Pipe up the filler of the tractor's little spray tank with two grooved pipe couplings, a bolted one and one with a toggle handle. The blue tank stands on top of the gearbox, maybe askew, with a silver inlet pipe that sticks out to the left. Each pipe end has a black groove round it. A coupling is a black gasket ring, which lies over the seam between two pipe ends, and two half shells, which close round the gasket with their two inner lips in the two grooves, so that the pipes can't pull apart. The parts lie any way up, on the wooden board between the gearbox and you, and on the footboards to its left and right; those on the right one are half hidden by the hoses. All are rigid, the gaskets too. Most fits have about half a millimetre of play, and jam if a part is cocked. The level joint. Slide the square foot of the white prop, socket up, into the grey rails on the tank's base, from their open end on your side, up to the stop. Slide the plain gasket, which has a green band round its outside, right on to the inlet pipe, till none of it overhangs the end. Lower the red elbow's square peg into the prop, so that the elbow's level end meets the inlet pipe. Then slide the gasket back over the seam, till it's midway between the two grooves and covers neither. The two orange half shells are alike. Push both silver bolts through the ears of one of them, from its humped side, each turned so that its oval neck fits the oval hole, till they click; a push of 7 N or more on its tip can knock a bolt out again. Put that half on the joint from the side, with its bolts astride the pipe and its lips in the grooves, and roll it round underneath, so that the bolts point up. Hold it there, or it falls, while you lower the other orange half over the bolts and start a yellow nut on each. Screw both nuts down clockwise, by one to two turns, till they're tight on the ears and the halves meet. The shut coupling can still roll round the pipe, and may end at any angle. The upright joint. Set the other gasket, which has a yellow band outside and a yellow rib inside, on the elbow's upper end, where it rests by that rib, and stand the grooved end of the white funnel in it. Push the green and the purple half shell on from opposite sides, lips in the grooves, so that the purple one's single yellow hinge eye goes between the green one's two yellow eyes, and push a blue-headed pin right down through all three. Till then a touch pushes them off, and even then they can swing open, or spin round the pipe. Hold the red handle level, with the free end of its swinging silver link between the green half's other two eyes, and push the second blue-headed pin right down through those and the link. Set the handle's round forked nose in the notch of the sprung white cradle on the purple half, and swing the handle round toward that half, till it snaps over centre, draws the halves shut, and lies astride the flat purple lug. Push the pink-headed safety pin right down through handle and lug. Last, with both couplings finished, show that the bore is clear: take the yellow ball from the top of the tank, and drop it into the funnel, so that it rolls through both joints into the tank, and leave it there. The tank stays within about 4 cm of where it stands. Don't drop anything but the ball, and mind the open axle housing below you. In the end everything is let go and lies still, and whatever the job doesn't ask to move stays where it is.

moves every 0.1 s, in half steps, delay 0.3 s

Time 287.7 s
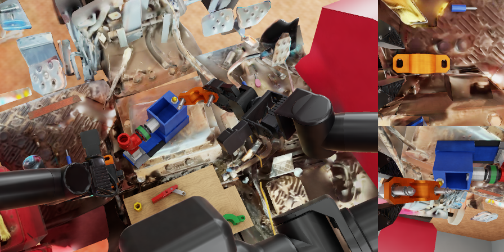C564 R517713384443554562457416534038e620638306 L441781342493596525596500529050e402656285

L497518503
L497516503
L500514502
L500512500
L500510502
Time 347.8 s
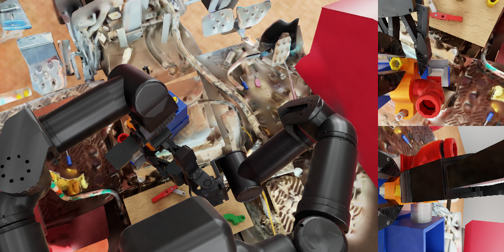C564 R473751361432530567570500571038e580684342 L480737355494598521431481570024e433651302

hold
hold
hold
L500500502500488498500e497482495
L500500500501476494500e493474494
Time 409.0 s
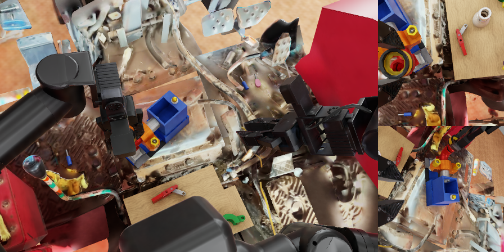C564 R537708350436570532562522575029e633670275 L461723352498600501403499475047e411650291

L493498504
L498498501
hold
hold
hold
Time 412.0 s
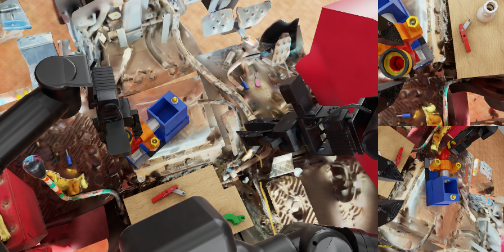C564 R537708350436570532562522575029e633670275 L459729354499600501403499475065e411653292

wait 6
L500488500
L500478500
L500462502
L499454504
L510446500504510501500
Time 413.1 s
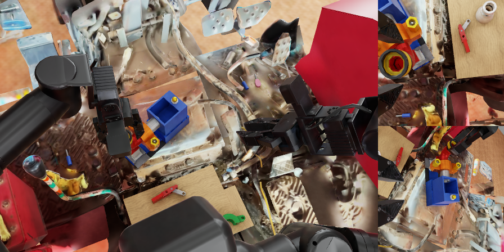C564 R537708350436570532562522575029e633670275 L459727353499600500403499475067e412652292

L519444496507520504500
L541472483509522504500
L557502470507522504500
L557516467505522503500e510480500
L555524470506516501490e512486503
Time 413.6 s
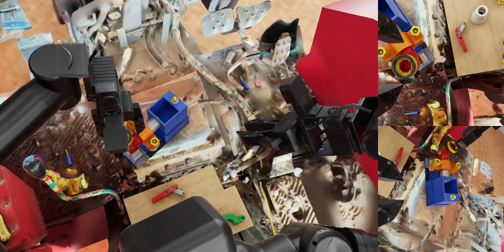C564 R537708350436570532562522575029e633670275 L463717352497600504401498485067e413647292

L549532469505512503490
L550540465501512502492
L550546465500510502488
L547550466498506500490
L545552466498504500492
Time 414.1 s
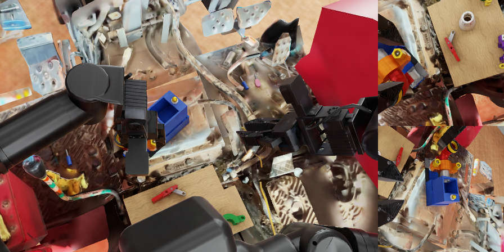C564 R537708350436570532562522575029e633670275 L477724344497600509400497498058e415646293

L543554467
L544556463496500499500
L542556463494498499500
L540554462494494499500
L539554458495494497500
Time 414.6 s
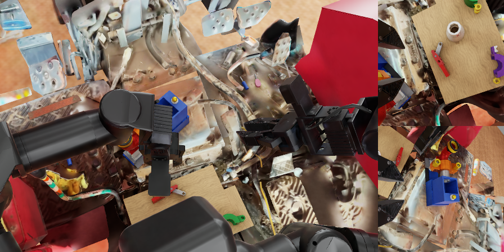C564 R537708350436570532562522575029e633670275 L489736337497600508400497500048e419650296

L540552454495494497500
L538548452494492499500
L538540456494494499500
L532532460494496499500e509542506
L524526467e503542503
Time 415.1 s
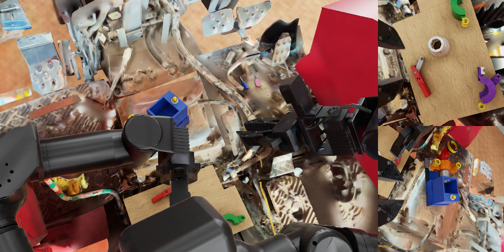C564 R537708350436570532562522575029e633670275 L499749328499600504400499492048e423657299

L521518474497498497500
L515512479
L514510485499498498500
L512510484e500528500
L510510486500498500500e499534498
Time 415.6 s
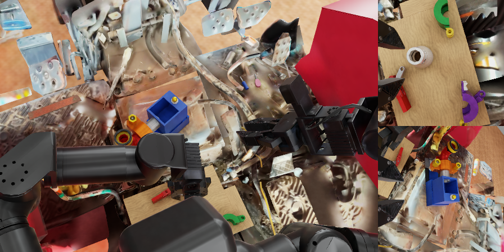C564 R537708350436570532562522575029e633670275 L504754321500600501401500489048e425665300

L512508484
L510508486
L509506488498498500500
L507506489e500526498
L504504493e497524497
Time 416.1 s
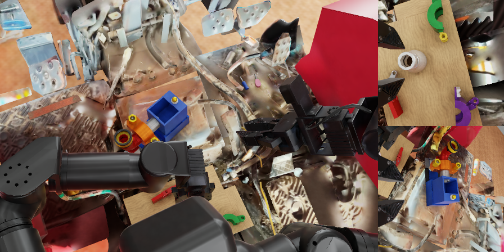C564 R537708350436570532562522575029e633670275 L507756318500600501401501488048e425670300

L503502495
hold
hold
hold
hold
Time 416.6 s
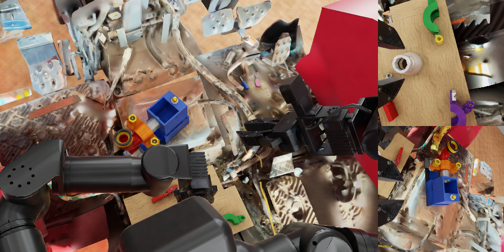C564 R537708350436570532562522575029e633670275 L508757317500600500401500487048e426673300

hold
L500512500
L500522500
L498528500
L500526498
L500522498e501530496
L500520498e501534494
L503518497
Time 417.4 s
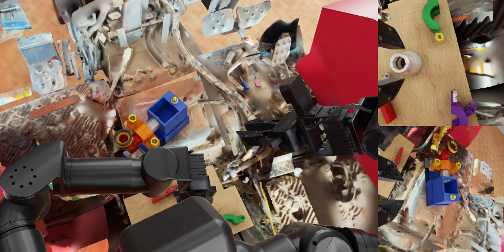C564 R537708350436570532562522575029e633670275 L508761317501600501401501487048e426675300

L500516500
L500512500
L500510500
L502510500e499528494
L500508500500500500460e499526494
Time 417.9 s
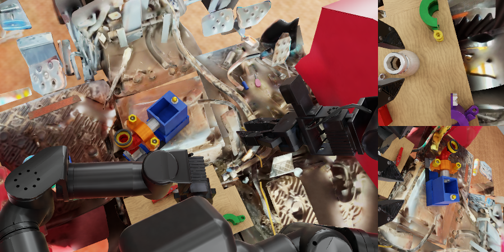C564 R537708350436570532562522575029e633670275 L508765317500600500401501487048e426680299

L503506495498498500460
L500502500500500500462
L500500500500500500465
L502500500500500500465
L502500500500500500465
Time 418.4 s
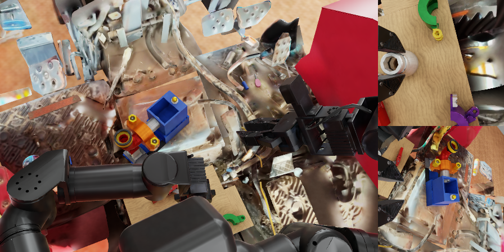C564 R537708350436570532562522575029e633671275 L508766317500600501401500487036e426683298

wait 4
R497498503508492500500 L500482500
R492498506514486501500 L500464500
R488496507516482502514 L502440509505502495490
R488496507518480502514 L504430515510504492490
R488496505516484502510 L503440515510504492490
R489500503514486501517 L504444526513506491490
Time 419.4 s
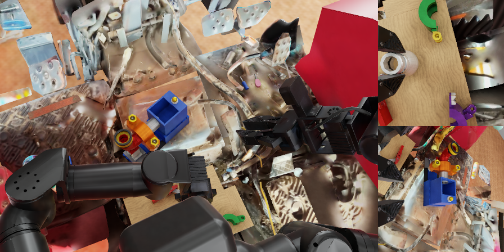C564 R536708352433567532555516582032e633673274 L508760317501600501401502488036e425680298

R488498505516484502515 L505440538515506489490
R488500505516482502511 L505434547517506488490
R492500500510490502500 L501458529510504492490
R494500501508492502509 L500460533510504494490e490468498
R492498506514486501508 L506452543513506491490e488460497
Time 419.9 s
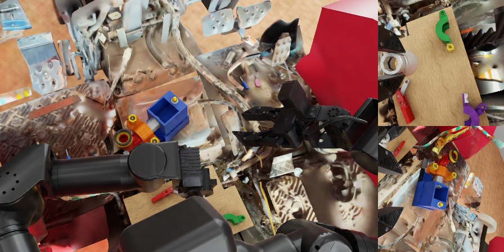C564 R534707354428561532542502591056e632676272 L510745324511599512401512494036e421674298

R490500506516484502506 L502440558517506490490
R494504501508492502500 L499462537512504493490
R495504503510492502500 L501462537512504493490
R494500509516488502500 L506452545515506489490
R492504506516486502500 L504440559520506486490
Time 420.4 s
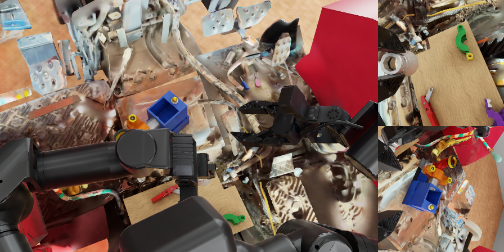C564 R532707355424557531533493594064e632678270 L512735333519596520402519500036e418667297

R497504503508492500500 L499462537512504493490e491472494
R497504503508492502500 L502464535512504493490e493470494
R494500509516488502500 L503454546517508490490
R494504509518488502500 L503444556519508488490
R497504505510492500500 L499460537512504493490
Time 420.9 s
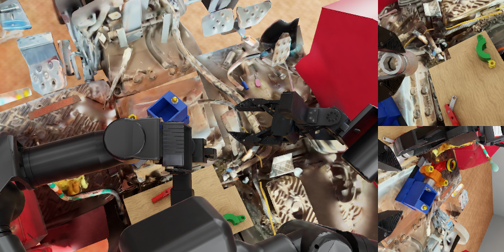C564 R530706357420552531523480595064e631679269 L514725342529591530404528509036e415662296

R497504505508492502500 L502460535512504493490
R494500507514490501500 L504454542515506489490
R494502507514490501500 L501452546517506490490e492472492
R494502507512492501500 L499460537514506493490e494472492
R499502504506496501500 L495478521509502498490
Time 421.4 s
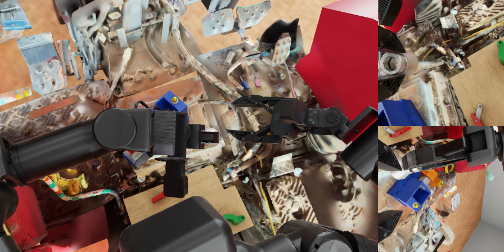C564 R529706359417547530515467593064e631679269 L516714352540583539408535519036e414658294

R499500504506496501500 L496482517505500497490
R496500507510494500500 L500480518505502495490
R496502507510494500500 L497478520507502498490
R497500505508496500500e497512505 L496482516507502498490
R499500506508496502500e497512503 L499484514
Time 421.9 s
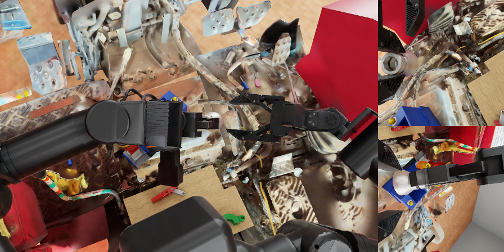C564 R527706360415543529510458590064e631680270 L516708358545578543411538525036e413655294

R499498504508496502500 L497486514
R501502504504498501500 L499486512505500497490
R499500504504498501500 L502490507
R496500507510494500500 L500496502e499488498
R494500509516492502500 Le500488498
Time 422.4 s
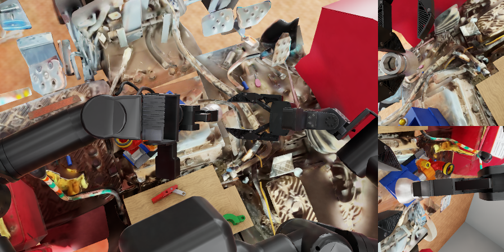C564 R527705361413540529507453588064e631682271 L516704362547576546412538528036e413654293

R496500507510496500500 L496498501
R499502504
hold
hold
hold
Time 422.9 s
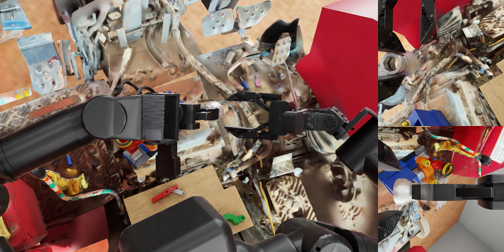C564 R526705362412538528504446584064e631682273 L516704362547575546412539528036e413653293

R490504506
R481508510500498500500
R477512509
R479510509
R486508505
R489508503
R490508506
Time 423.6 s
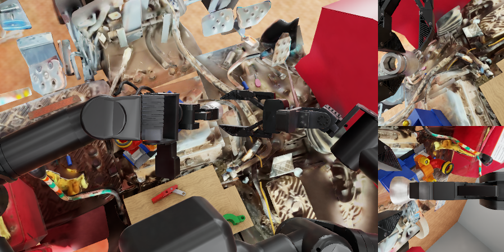C564 R522707364412538527503446584064e631681278 L516704362547575546412538528036e413653293

R489508503
R491506504
R493504502
R493504502
R493506504
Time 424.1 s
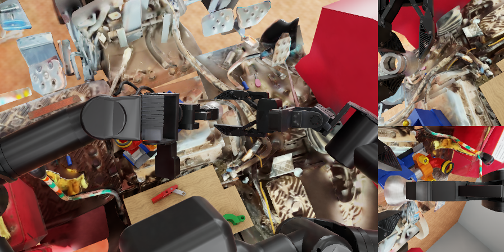C564 R519708364412538527503446584064e631680281 L516704362547575546412538528036e413653293

R495504503500500500460
R500502502500500500460
R502502500500500500460
R502502500498500500460
R502502500498500500460
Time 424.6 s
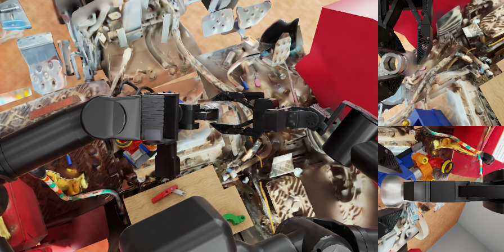C564 R517709365411538527503446584052e631680283 L516704362547575546412538528036e413653293

R502502500500500500460
hold
hold
hold
hold
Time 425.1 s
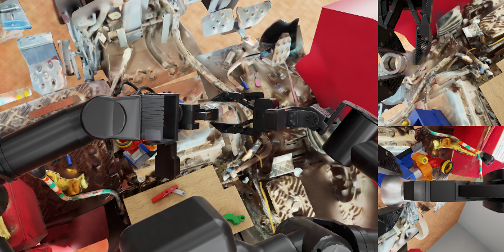C564 R517709365411538527503446584052e631680283 L516704362547575546412538528036e413653293

L500500500500500500514
L500500500500500500513
L500500500500500500511
L500500500500500500505
hold
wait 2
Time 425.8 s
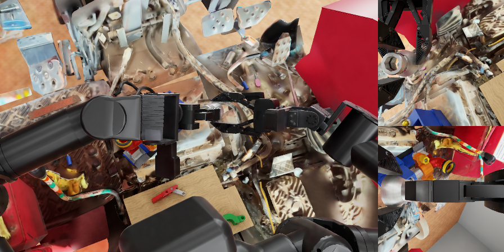C564 R518709365412538527503446584052e631680283 L516704362547575546412538528047e412653293

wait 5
L495490495
L488482489
L481470483
L478464480
L463458491507512504500
L451456500513524507500
R492498500506500499490 L436464526513524507500e485460476
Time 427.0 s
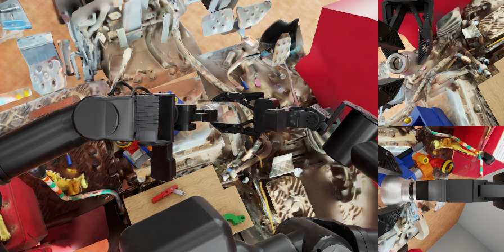C564 R518709365412538527503446584052e631680283 L513699359547575546412539528047e410650290

R482496500511498497490 L435474538513522507500e492464482
R478498497514496495490 L433484539510518509500
R475496500518496494490 L436488536506514508500
R471496499522496493490 L435490538505512505500
R470494497523496491490 L435490538505512505500
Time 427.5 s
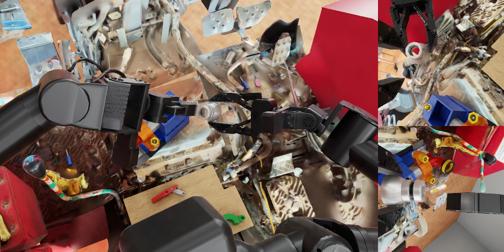C564 R515709365412538529501440580052e631679284 L499692362553574542419529551047e407644286

R480498497514496493490 L457492525503508505500
R480496497515496496490 L460490521501506504500e507478498
R477496501522498493490 L447490522501508506500
R472496495523496491490 L429490528500506508500
R481498495514496495490 L456492518499504504500
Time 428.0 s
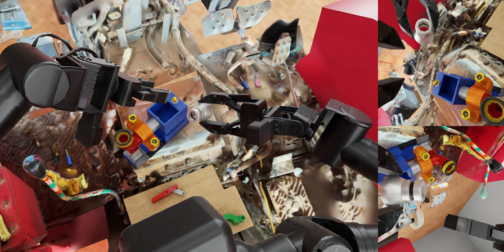C564 R509708365413537533495427568052e630677288 L486690370554575538424524560047e407641286

R480500497514496495490 L456492512497502505500
R478500499521496491490 L442492509496502507500
R474498496523494491490 L431486514496502507500
R483498496514496495490 L453490509e508470492
R484502496512498493490 L452490503497498505500e507466487
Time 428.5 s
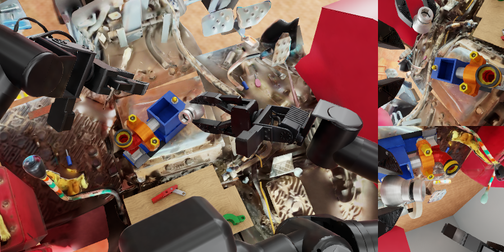C564 R504707365415537537488417554052e630675292 L470688374551579535425520563047e409637285

R480500497519498490490 L435488497494498509500
R475498494523494491490 L424484498494496507500
R483500496516496494490 L453490499497496505500
R484502498514496493490 L450492492495496505500
R480500497518496492490 L440490483493496504500
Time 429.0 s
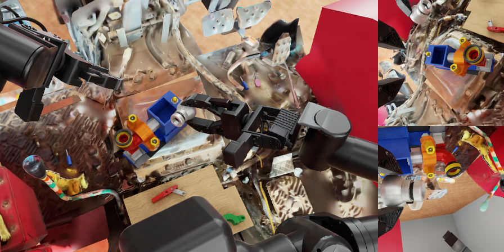C564 R499706364416536541480410539052e628673297 L455685374547582531424520562047e410631282

R477500494521496491490 L428488483493494504500e501468478
R483500494514496493490 L449490488495496503500e502472482
R485500494514496493490 L442492484496494507500
R484500498521496491490 L443492474495494505500
R477500494521494491490 L431494469493492504500
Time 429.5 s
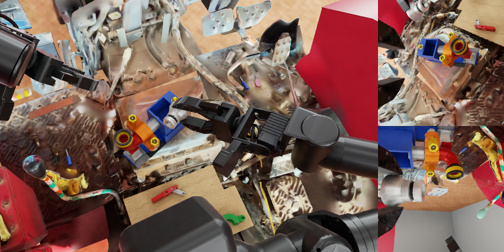C564 R495706363417536543473407525052e627670302 L441683371544585528422521559047e410627279

R484500496514496495490 L454494479495494503500
R484500496514496493490 L455498475493496502500e498482481
R484502498519496490490 L447500465491496504500e495478476
R479502493521494491490 L431500463492492506500
R487504495514496493490 L455498475497494503500
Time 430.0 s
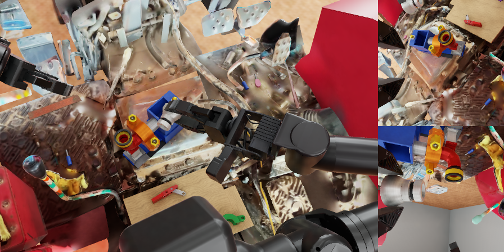C564 R491705363418534546466406508052e624668307 L429682365541588525419522555047e408623275

R481504493519494490490 L458502471495494503500
R474500496530494487490 L452504462493496502500
R469502491534492486490 L463502475
R468506488534490486490 L487500493e502490492
R469508491532490485490 Le509490498
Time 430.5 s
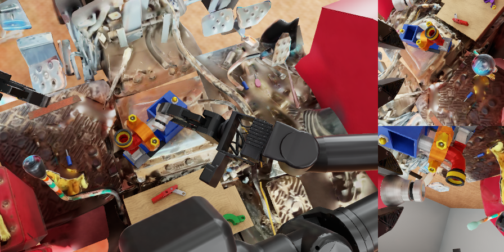C564 R486704363419531550458410487052e620665314 L416682356536591522416522549047e406621270

R473510493532490485490
R474508496534492488490
R474510496534492488490
R470512495534492488490
R472510497536492488490
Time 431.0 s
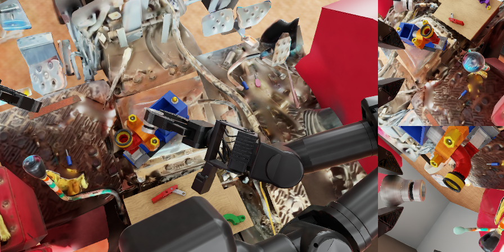C564 R478704361418524552450426455052e611662325 L414682355536591522416522549047e405620268

R470512495536492488490
R472512495536494488490e445492538
R471512493536494488490
R469512492536492488490
R469512492537494491490
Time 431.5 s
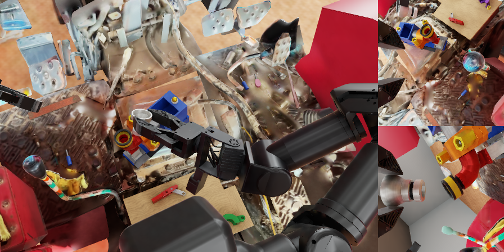C564 R471705359416515553448450431052e599661335 L414682355536591522416522549047e405620268

R469514492537496491490
R479512495520496495490
R481508495515498496490
R481504493522498495490
R479506493519496496490
